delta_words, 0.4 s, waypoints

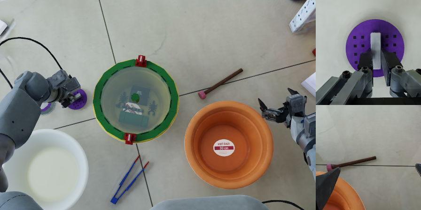R 366 1205 328, -27 59 76, 94 0 33, 101. L -309 1407 366, 22 96 15, 54 0 -84, 12. Camera 1433, 0 97 23, 100 0 0

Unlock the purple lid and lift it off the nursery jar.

R left 50 up 10 away 20 tipnear 4 ccw 11 tipright 5 close 50 L right 2 tipright 1 open 28
